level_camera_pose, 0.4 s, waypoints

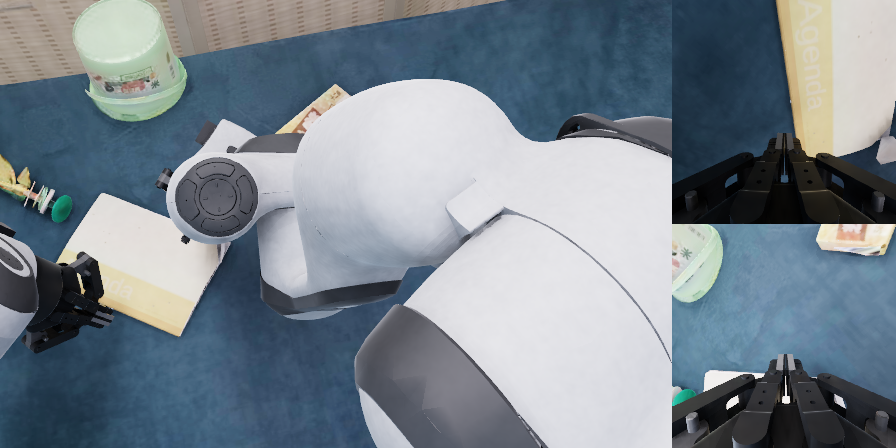R -179 786 439, -24 85 46, 84 42 -34, 1. L -297 795 283, 32 94 10, 51 -26 82, 1. Camera 859, 0 89 46, 100 0 0
R455697360476585546584542466001 L426699321532594510551474582001

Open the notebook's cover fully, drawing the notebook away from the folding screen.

R453702361476585547584542467000 L426702321534594510542475587000
